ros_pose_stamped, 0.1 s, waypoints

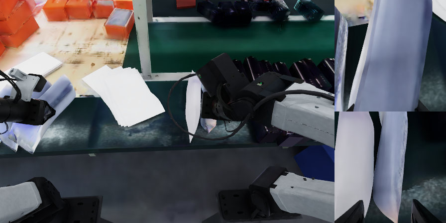R 241 -170 131, 58 -7 -81, -13 -99 -1, 47. L 270 335 98, 54 -13 -83, -22 -98 1, 38. Camera -74 -10 571, 57 -4 -82, -5 -100 1
right_pose: {position: {x: 0.2415, y: -0.1696, z: 0.1306}, orientation: {x: 0.949, y: -0.064, z: 0.308, w: 0.017}}
right_gripper: {position: 0.0471}
left_pose: {position: {x: 0.2701, y: 0.3354, z: 0.0977}, orientation: {x: 0.951, y: -0.104, z: 0.290, w: 0.036}}
left_gripper: {position: 0.0375}

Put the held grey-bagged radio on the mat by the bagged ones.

right_pose: {position: {x: 0.2345, y: -0.1670, z: 0.1677}, orientation: {x: 0.953, y: -0.017, z: 0.303, w: 0.013}}
right_gripper: {position: 0.0467}
left_pose: {position: {x: 0.2769, y: 0.2976, z: 0.1291}, orientation: {x: 0.926, y: -0.214, z: 0.302, w: 0.073}}
left_gripper: {position: 0.0000}
